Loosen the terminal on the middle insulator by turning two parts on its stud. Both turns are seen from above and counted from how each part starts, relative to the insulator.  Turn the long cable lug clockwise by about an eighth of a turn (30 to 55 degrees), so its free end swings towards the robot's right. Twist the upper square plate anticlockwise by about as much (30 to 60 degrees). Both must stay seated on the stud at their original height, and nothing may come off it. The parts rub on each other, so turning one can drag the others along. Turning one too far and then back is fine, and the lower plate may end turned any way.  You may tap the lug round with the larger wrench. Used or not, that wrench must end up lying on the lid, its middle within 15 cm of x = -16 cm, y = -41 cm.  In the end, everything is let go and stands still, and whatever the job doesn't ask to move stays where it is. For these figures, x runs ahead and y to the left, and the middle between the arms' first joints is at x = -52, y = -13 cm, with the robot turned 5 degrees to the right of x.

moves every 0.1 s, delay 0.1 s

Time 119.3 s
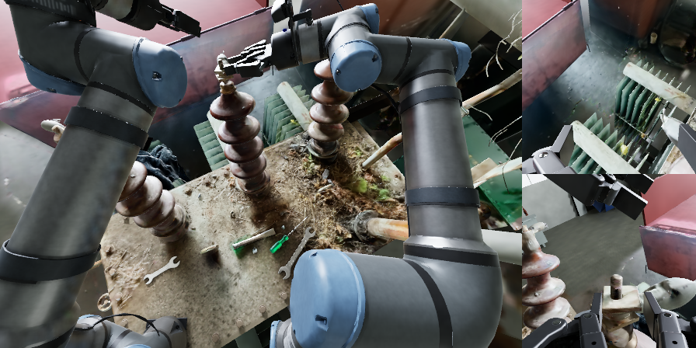C566 R476590368406534503512524596039 L453579386529569566592500460087

hold
hold
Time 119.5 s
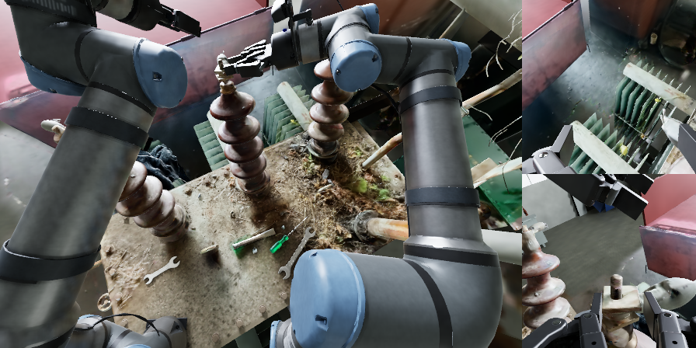C566 R476590368406534503512524596039 L453579386529569566592500460087

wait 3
R500499500500500500532
R501497500500500500532
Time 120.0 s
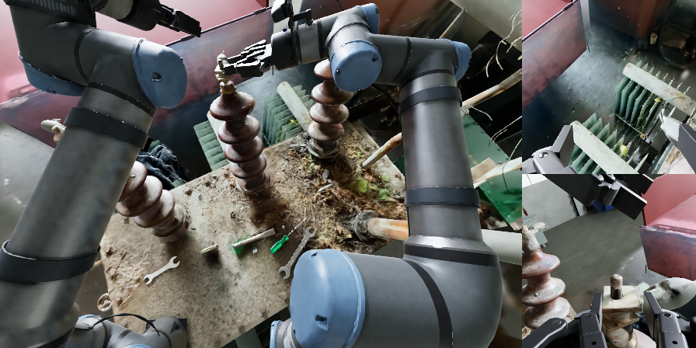C566 R476590368406534503512524596039 L453579386529569566592500460087

R503493499500500500532
R504490499500500500519
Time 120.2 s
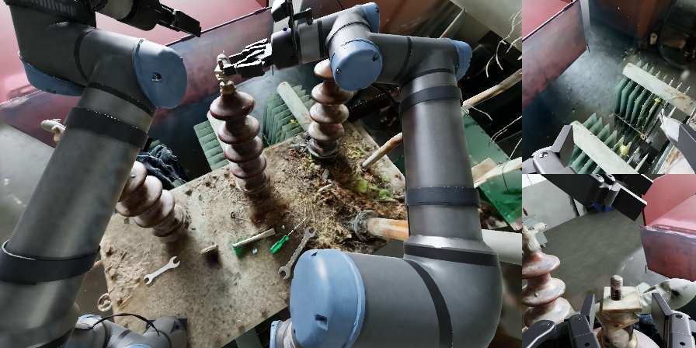C566 R477590368406534503512524596058 L453579386529569566592500460087

R507484498500505495506
R508479497500510489500
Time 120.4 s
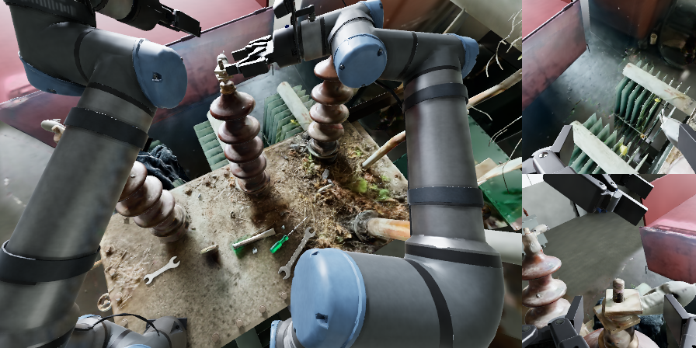C566 R477588368406534504513524596071 L453579386529569566592500460087

R510475495499514485500
R510474495499514485500
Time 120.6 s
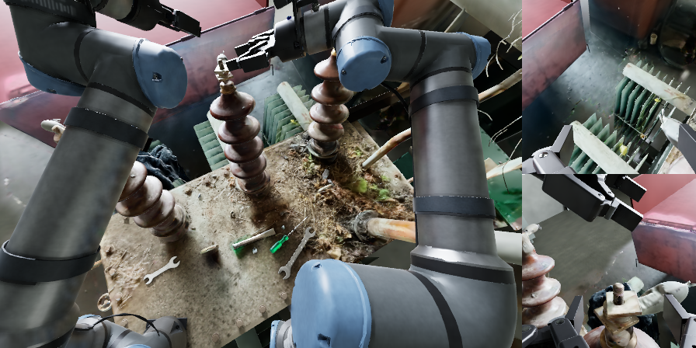C566 R479584368410542510521522595071 L453579386529569566592500460087

R510475495499513486500
R509474495500513486500
